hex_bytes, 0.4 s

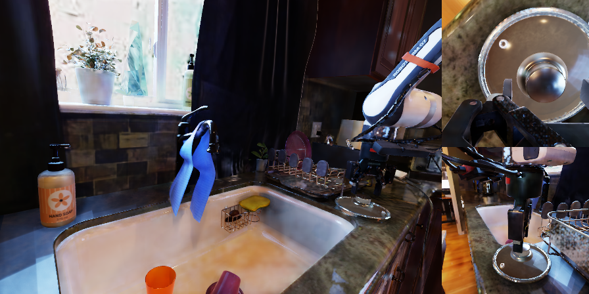R 488 231 653, 0 100 0, -100 0 2, 70. Camera 516, 1 18 98, 100 -8 0

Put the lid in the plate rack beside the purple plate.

8007F889C7F57F08033E5
